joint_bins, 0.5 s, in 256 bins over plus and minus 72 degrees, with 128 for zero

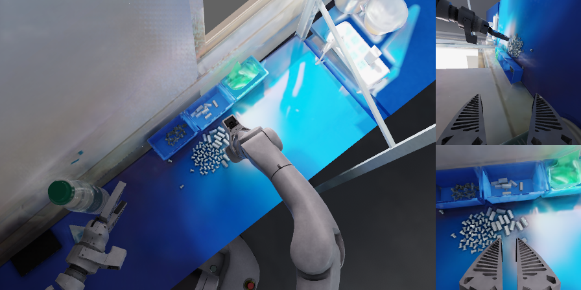R joints 53 -14 -122 -75 105 -51 6, 564 12 47, 14 21 -97, 83 -55 0, 32. L joints 150 78 -2 -165 43 71 35, 281 255 150, 93 0 -37, -37 2 -93, 119. Camera 271 -54 1393, 20 8 -98, 38 -93 0

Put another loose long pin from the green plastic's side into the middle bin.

127 127 131 127 126 126 127 68 128 128 128 128 128 128 128 253
